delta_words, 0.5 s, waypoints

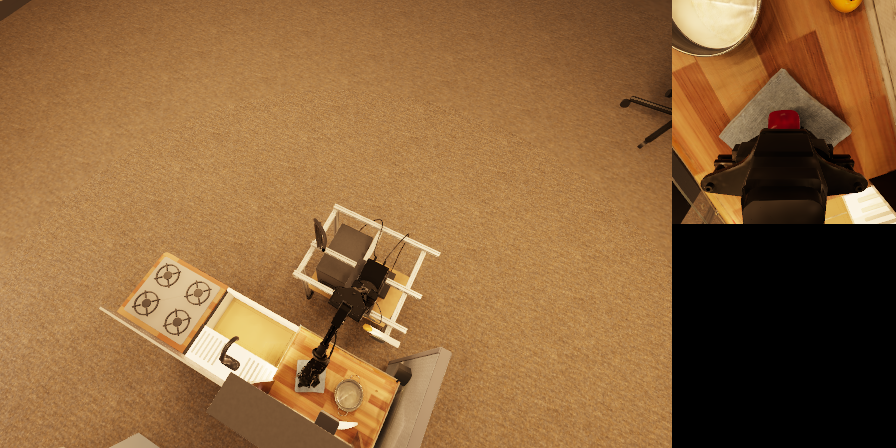R -83 1300 52, 0 100 -1, -78 -1 -63, 26. Camera 1338, 0 90 44, 100 0 0

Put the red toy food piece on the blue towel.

R left 4 down 14 away 2 cw 1 open 21
